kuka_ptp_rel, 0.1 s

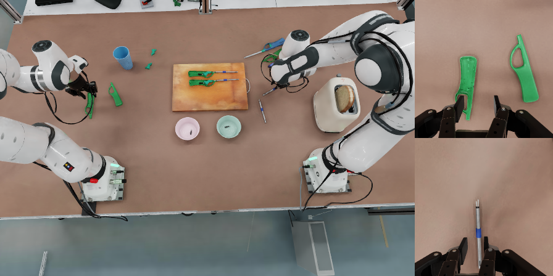R joints 41 12 -16 -145 10 157 79, 419 -343 45, -1 0 -100, -88 -47 1, 30. L joints -42 -8 57 -159 16 152 -8, 372 609 82, -1 0 -100, 15 -99 0, 51. Camera -230 25 1098, 33 0 -94, -4 -100 -1

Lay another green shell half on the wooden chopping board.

R: GRIP(30.0)
L: PTP_REL {A1 -2.15, A2 3.64, A3 1.19, A4 -0.07, A5 -9.14, A6 2.31, A7 8.24}
L: GRIP(50.9)
